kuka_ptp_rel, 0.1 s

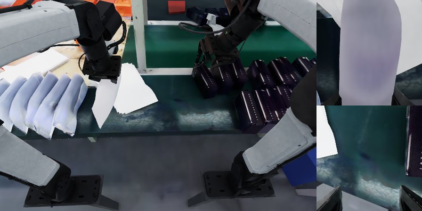R joints 4 94 89 -73 -19 -5, 334 -181 187, 17 34 -93, 22 -93 -30, 61. L joints -25 92 79 -66 -6 -21, 305 139 147, 23 2 -97, -5 -100 -3, 37. Camera -83 -3 549, 57 -4 -82, -4 -100 2

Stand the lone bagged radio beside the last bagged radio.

R: PTP_REL {A1 0.58, A2 1.68, A3 0.31, A4 0.38, A5 -0.83, A6 -0.05}
R: GRIP(59.1)
L: PTP_REL {A1 1.60, A2 -0.92, A3 -1.06, A4 0.20, A5 0.15, A6 1.01}
L: GRIP(0.0)
